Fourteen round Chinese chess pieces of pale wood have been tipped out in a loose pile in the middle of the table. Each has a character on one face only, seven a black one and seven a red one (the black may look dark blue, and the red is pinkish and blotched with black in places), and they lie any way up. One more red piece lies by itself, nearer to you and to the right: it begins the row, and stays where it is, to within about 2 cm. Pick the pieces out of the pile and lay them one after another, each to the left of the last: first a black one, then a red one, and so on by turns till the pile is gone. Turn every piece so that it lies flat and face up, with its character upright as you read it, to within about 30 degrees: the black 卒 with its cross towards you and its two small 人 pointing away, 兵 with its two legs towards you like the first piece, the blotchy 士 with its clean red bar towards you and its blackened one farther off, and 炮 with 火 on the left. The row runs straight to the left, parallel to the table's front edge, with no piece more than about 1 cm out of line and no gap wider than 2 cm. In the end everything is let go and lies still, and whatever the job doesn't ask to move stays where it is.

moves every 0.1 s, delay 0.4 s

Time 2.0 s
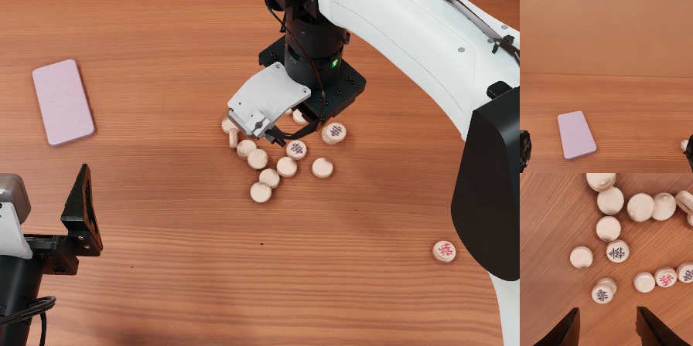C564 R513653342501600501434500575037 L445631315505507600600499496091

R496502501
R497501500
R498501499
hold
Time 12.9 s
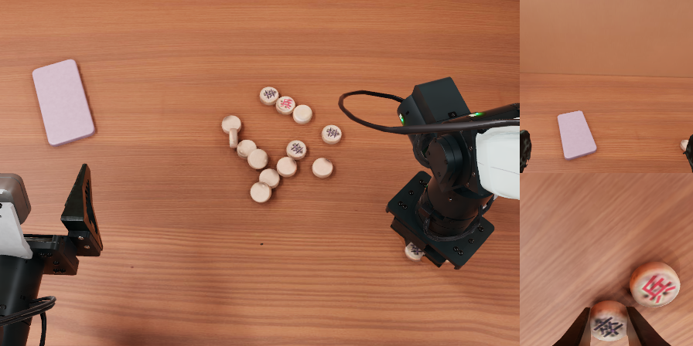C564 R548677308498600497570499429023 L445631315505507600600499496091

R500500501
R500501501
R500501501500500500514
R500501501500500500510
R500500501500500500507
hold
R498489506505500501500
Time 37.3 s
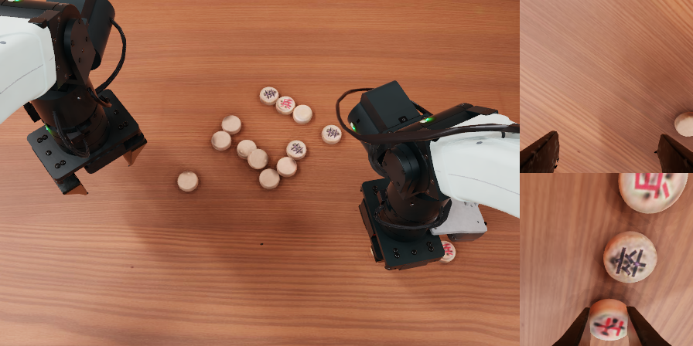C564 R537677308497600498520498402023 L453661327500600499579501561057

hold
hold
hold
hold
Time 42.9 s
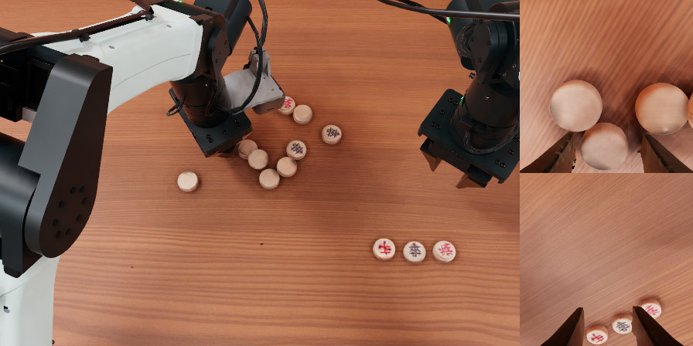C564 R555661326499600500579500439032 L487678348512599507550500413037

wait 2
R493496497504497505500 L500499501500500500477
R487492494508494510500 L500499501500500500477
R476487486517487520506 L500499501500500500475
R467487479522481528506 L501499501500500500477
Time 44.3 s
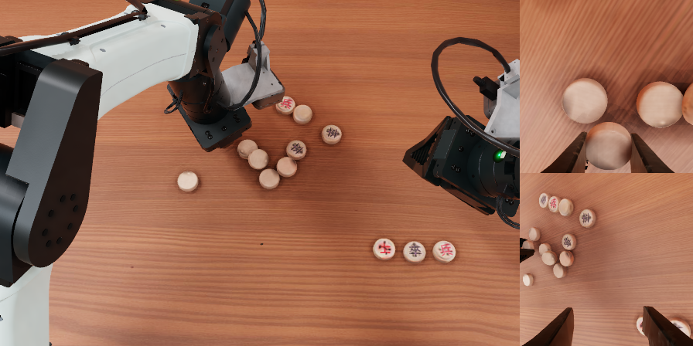C564 R543648323455576547581557485046 L487673348516598513552503415023

R463489463537458515500 L522463444476472429490
R467494462533461513500 L522463440469481426490
R469496462530463510500 L522464438463494431490
R471499461526465508500 L521467435459505437490
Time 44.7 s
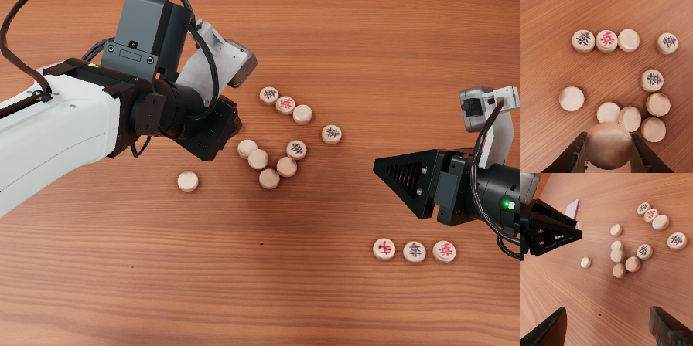C564 R533641320424540552564562545055 L491656342550577540577481439023

R471499461525467506500 L520469435457515447490
R473501463524469504500 L518472434456522456490
R478504467516475502500 L515483442458523470490
R483505473512480500500 L512491450461521481490
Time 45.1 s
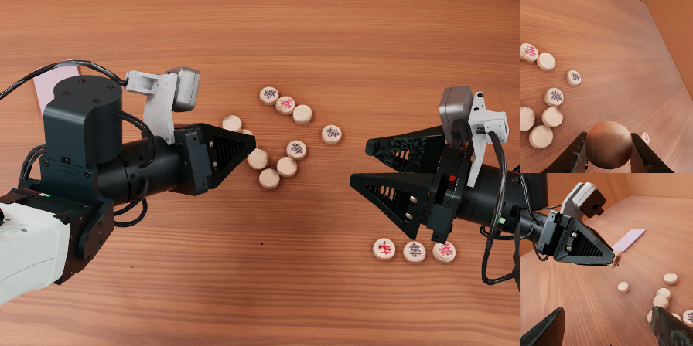C564 R523634316407510534535533588056 L496644328583533544551424460023

R489504481506487500500 L508496466472515490490
R494504488504491500500 L505500479481510495490
R497507492500494500500 L503503487488506498490
R498507493498495499500 L502502490493504499490
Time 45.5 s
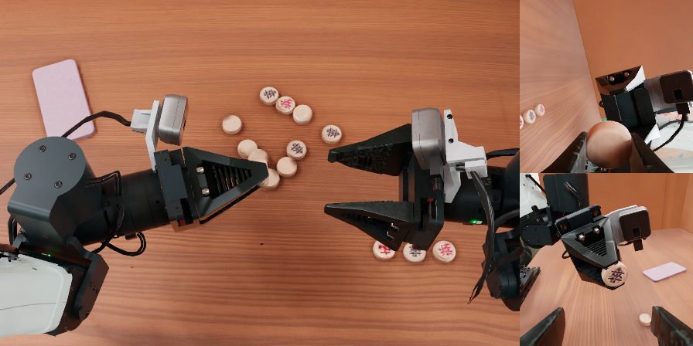C564 R516630310401500511511505599056 L500633314596502526509404475023

R498507494497496499500 L502502490496504500490
R498505494499496499500 L502502491498503500490
R498503494501497500500 L501501493
R499503496 L501499496
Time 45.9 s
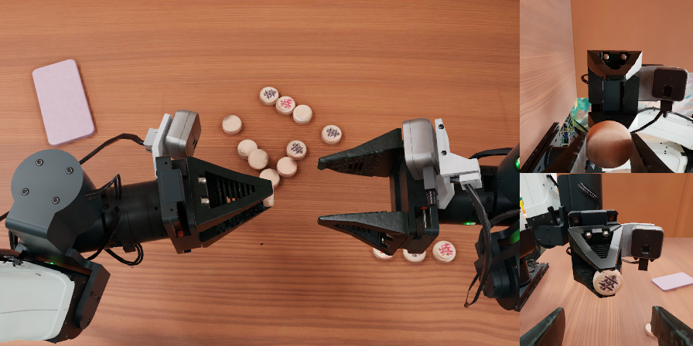C564 R514630307400499504504498600056 L501631308599499516499400497023

R500504498 L500498498
R500504499 L500497499
R500503499 L500498499
R500502499 L500498500
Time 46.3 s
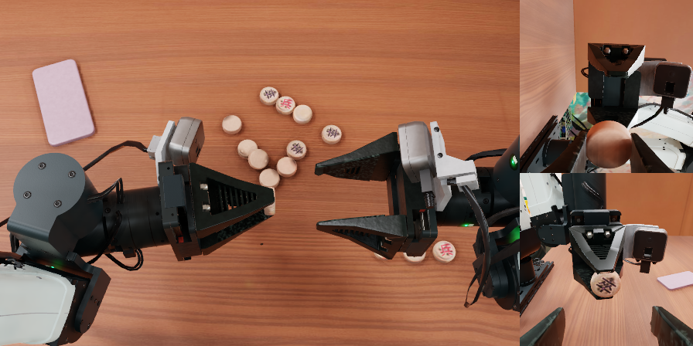C564 R513630306400500501501498600056 L502632306599500514500400500023

R500502499
hold
R500502499
R501502499
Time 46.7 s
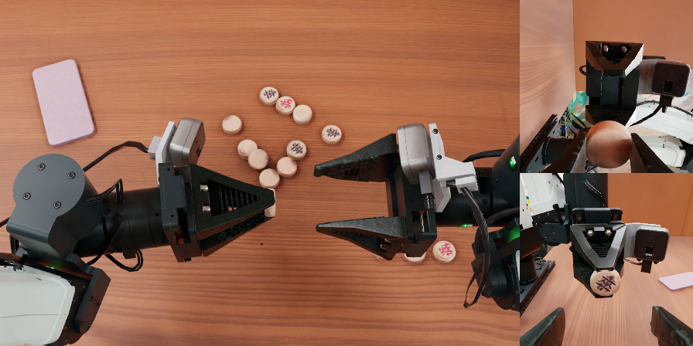C564 R513631305400500500500498600056 L502632306599499513499400500023

hold
hold
hold
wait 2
R492500500
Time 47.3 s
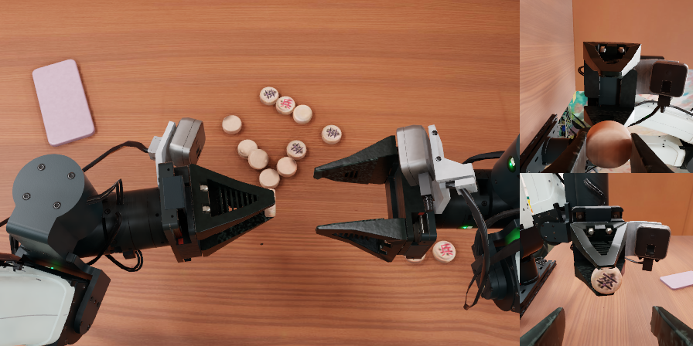C564 R513631305400500500500498600056 L502632306599499513499400499023

R483500499499499500500
R474500499
R470499503
R474497508501503501500
R480495512502504501500
R488494513502505501500
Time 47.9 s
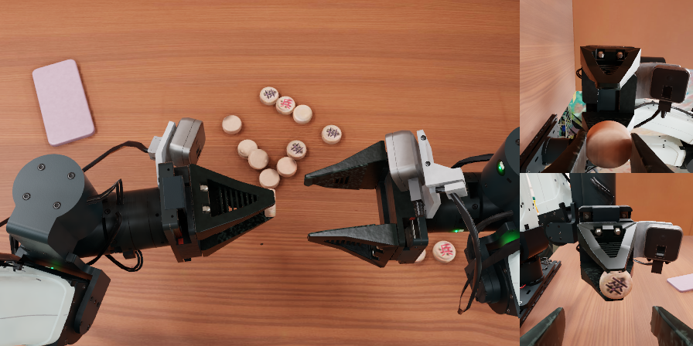C564 R510632303400500496496499600056 L502632306599499513499400499023

R493492511502504501500
R496493510502503501500
R497493509502502501500
R497493508
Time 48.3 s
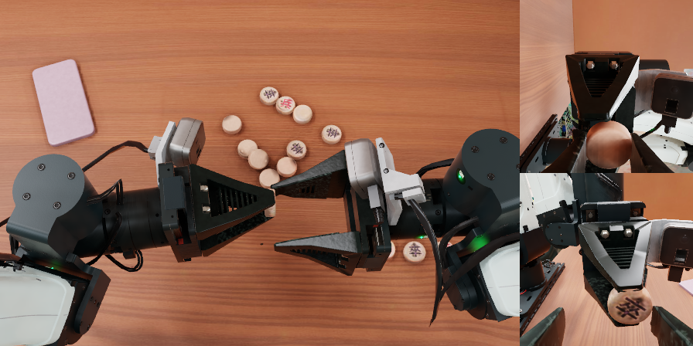C564 R502633302400500495495501600056 L502632306599499513499400499023

R497493508
R497495506
R498497503
hold
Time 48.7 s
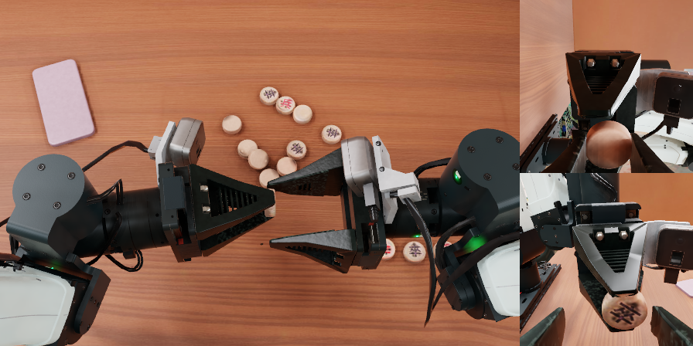C564 R502633302400500496496501600056 L502632306599499513499400499023

hold
hold
hold
hold
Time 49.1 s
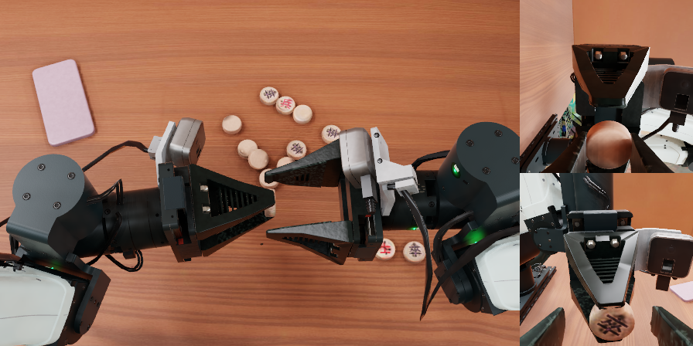C564 R501632304400500498498499600056 L502632306599499513499400499023

R500500500500500500471
R500500500500500500471
R500500500500500500460
R500499500500500500471
R500500499500500500477
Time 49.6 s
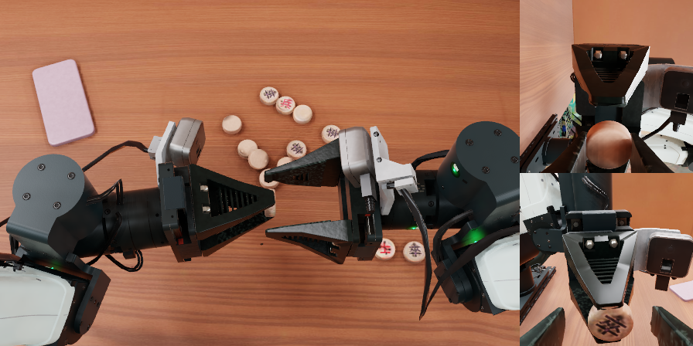C564 R501632304400500498498500600049 L502632306599499513499400499023

R500500499500500500478
R500500499500500500478 L500500500500500500536
L500500500500500500536
R511500500 L489500498499499501526
